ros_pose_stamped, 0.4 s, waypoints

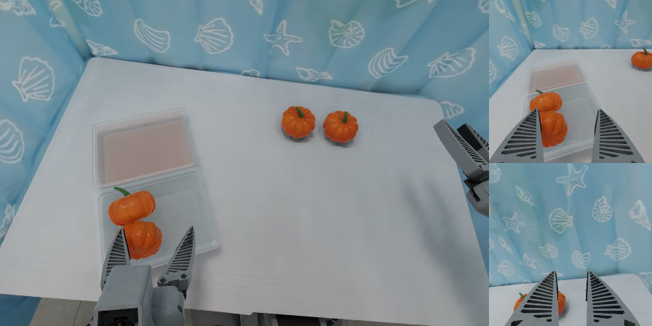R 424 -302 203, 98 -1 -18, -6 -97 -25, 54. L 320 252 119, 77 1 -63, -7 -99 -11, 103. Camera 236 147 560, 41 -13 -90, -14 -99 7
right_pose: {position: {x: 0.4244, y: -0.3025, z: 0.2030}, orientation: {x: -0.761, y: 0.103, z: -0.635, w: 0.077}}
right_gripper: {position: 0.0544}
left_pose: {position: {x: 0.3199, y: 0.2522, z: 0.1188}, orientation: {x: -0.902, y: 0.055, z: -0.427, w: 0.033}}
left_gripper: {position: 0.1026}

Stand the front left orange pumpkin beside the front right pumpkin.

right_pose: {position: {x: 0.4244, y: -0.3028, z: 0.2031}, orientation: {x: -0.761, y: 0.103, z: -0.635, w: 0.077}}
right_gripper: {position: 0.0538}
left_pose: {position: {x: 0.2921, y: 0.2945, z: 0.0839}, orientation: {x: -0.909, y: 0.038, z: -0.403, w: 0.101}}
left_gripper: {position: 0.1041}
